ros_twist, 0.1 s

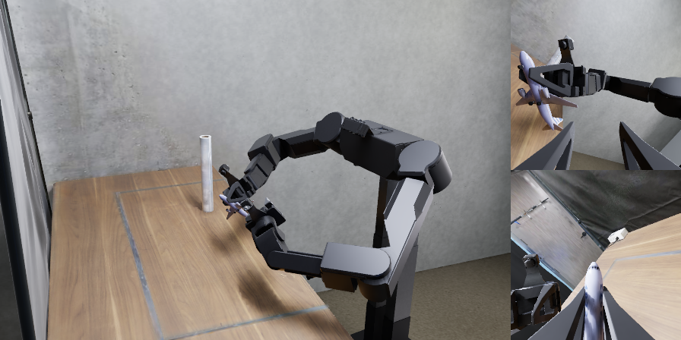R 551 -180 202, 79 61 3, 48 -59 -65, 15. L 493 -63 221, -34 -92 20, -69 39 61, 45. Base. Camera 1170 1184 852, -44 -83 -34, -89 47 0

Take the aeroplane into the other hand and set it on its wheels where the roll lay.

right_twist: {linear: {x: 0.054, y: -0.035, z: -0.040}, angular: {x: -0.27, y: 0.35, z: -0.05}}
right_gripper: {position: 0.000}
left_twist: {linear: {x: 0.010, y: 0.010, z: 0.054}, angular: {x: -0.07, y: -0.09, z: 0.02}}
left_gripper: {position: 0.045}
cmd_vel: {linear: {x: 0.000, y: 0.000}, angular: {z: 0.00}}
